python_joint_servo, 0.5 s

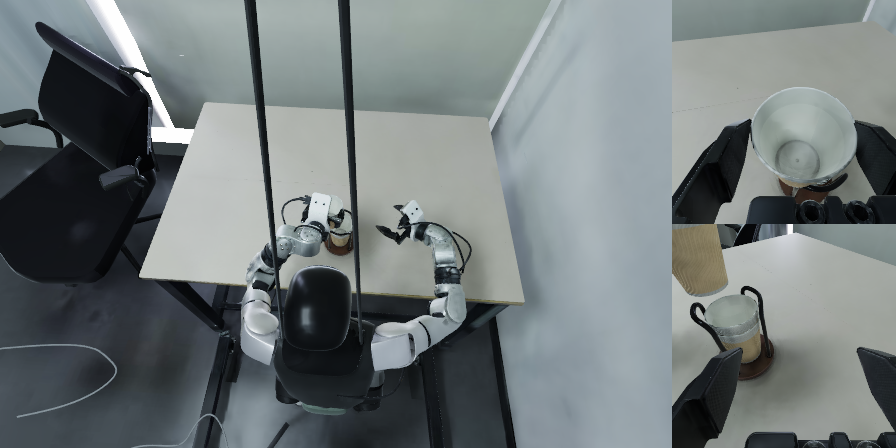R joints -47 -56 18 21 47 22 52, 389 -151 150, 56 76 -33, 81 -59 0, 82. L joints -69 24 -19 -12 -101 62 82, 371 18 220, 89 -22 -41, -23 -97 1, 71. Camera -160 -25 1029, 51 2 -86, 7 -100 1
right.servo_j([-0.825, -0.977, 0.318, 0.375, 0.826, 0.391, 0.910])
right.gripper.move(0.082)
left.servo_j([-1.201, 0.427, -0.323, -0.212, -1.757, 1.077, 1.433])
left.gripper.move(0.071)

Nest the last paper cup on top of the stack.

left.servo_j([-1.259, 0.326, -0.400, -0.115, -1.649, 1.021, 1.438])
left.gripper.move(0.069)
